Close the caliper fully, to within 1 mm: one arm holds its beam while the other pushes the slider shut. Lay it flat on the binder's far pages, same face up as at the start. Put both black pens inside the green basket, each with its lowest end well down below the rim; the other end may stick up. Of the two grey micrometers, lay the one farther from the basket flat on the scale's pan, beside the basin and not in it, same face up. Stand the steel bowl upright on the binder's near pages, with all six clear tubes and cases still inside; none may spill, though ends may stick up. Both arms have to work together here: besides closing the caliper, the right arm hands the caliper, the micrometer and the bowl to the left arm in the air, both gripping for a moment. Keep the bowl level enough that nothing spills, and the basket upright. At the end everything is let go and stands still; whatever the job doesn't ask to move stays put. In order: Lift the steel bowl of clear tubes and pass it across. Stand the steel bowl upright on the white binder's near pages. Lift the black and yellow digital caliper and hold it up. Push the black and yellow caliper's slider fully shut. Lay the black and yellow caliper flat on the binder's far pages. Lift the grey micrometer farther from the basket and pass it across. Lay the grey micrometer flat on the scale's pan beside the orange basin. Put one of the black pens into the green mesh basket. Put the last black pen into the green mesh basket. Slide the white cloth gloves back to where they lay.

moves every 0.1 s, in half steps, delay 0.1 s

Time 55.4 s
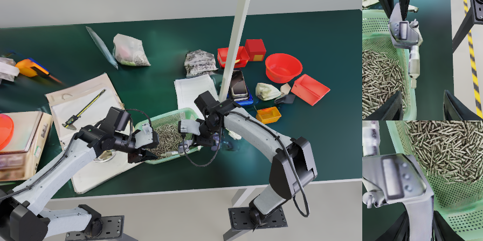C555 R507687352458591501501500600025 L473673335571570510517497401042

R471462492498494516490 L494488506508494496500
R473468492499494515490 L494488506508494496500
R484480492498496510490 L494488506508494496500
R492488493498498506490 L492492504507494498500
R497494497 L494496504504496501500
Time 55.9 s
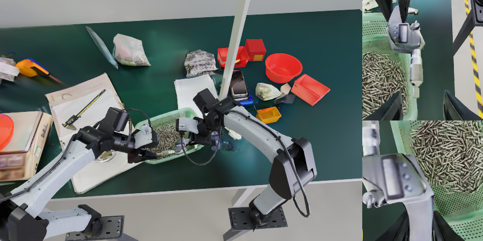C555 R504683351452588499498500600025 L473672335572568512517499402042

R498494499 L494502504
R500496500 L496502505
hold
hold
hold
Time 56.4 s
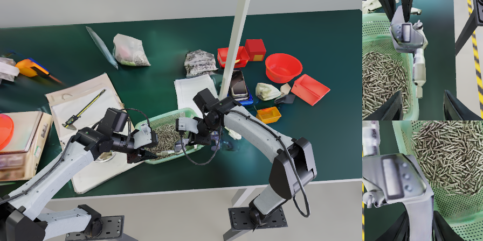C555 R504682351451587498497501600025 L472672336571569514519500402042

L521516508
L535528515
L539540514498500499500
L523538506493498502500
L518532502493498502500
